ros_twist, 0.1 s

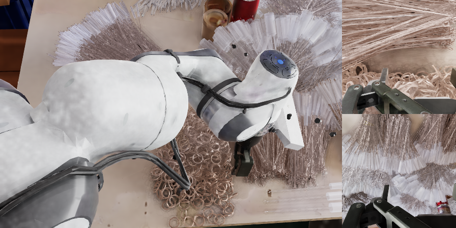R 344 -445 388, 46 -2 -89, 0 100 -3, 88. L 412 -157 39, -1 9 -100, -100 0 1, 88. Camera -3 4 890, 53 -1 -85, -2 -100 0

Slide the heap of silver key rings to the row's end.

right_twist: {linear: {x: 0.000, y: 0.000, z: 0.000}, angular: {x: 0.00, y: 0.00, z: 0.00}}
right_gripper: {position: 0.088}
left_twist: {linear: {x: -0.002, y: 0.001, z: -0.035}, angular: {x: 0.00, y: 0.00, z: 0.00}}
left_gripper: {position: 0.088}
